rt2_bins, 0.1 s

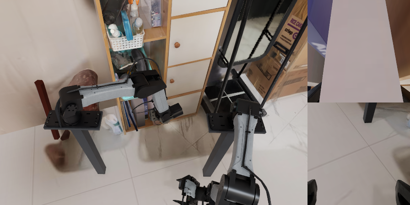R -170 -111 195, 23 84 -50, 97 -20 10, 86. L 290 -8 165, 71 23 -67, 30 -95 -1, 67. Camera -440 -9 1206, 61 1 -80, 2 -100 0

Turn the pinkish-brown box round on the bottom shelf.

0 128 128 128 128 128 128 33 129 129 127 128 129 128 184
